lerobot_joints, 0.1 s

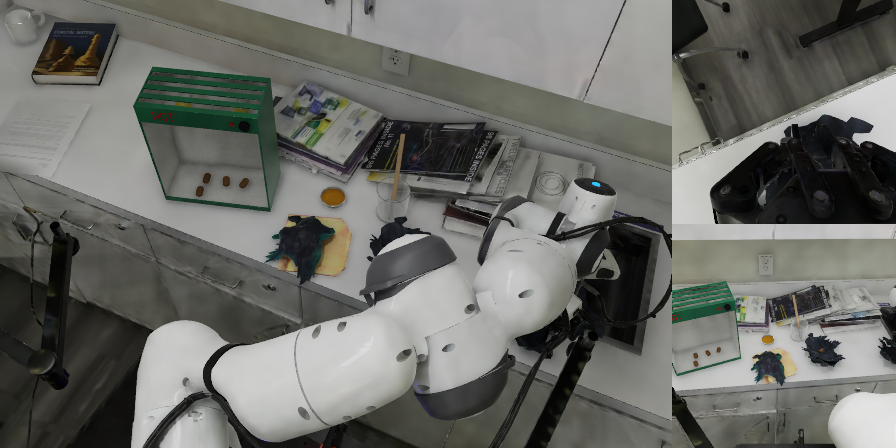R joints -55 61 34 -77 -47 111 13, 551 -375 113, -30 -8 -95, 34 92 -19, 28. Camera -135 -285 1227, 52 28 -80, 47 -88 0
{"j1.pos": -54.7, "j2.pos": 61.1, "j3.pos": 34.4, "j4.pos": -77.3, "j5.pos": -47.1, "j6.pos": 111.2, "j7.pos": 13.4, "grip.pos": 32}

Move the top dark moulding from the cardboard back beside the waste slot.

{"j1.pos": -54.3, "j2.pos": 61.7, "j3.pos": 33.8, "j4.pos": -76.3, "j5.pos": -47.3, "j6.pos": 110.5, "j7.pos": 13.4, "grip.pos": 0}
